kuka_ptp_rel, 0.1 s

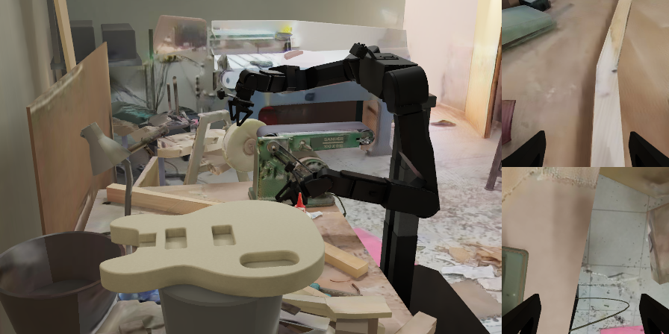R joints -66 44 66 -101 -62 -37 89, 498 -229 259, 29 1 -96, 24 -97 6, 69. L joints -10 -9 0 113 11 -8 -41, 395 198 99, 86 -18 -48, -20 -98 0, 61. Camera 650 1784 803, -10 -93 -34, -99 10 0

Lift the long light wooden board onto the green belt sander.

R: PTP_REL {A1 -2.24, A2 -0.08, A3 2.18, A4 1.24, A5 -2.80, A6 2.22, A7 -0.79}
R: GRIP(70.2)
L: PTP_REL {A1 -0.25, A2 -0.33, A3 -0.11, A4 0.19, A5 0.41, A6 -0.27, A7 -0.37}
L: GRIP(62.0)
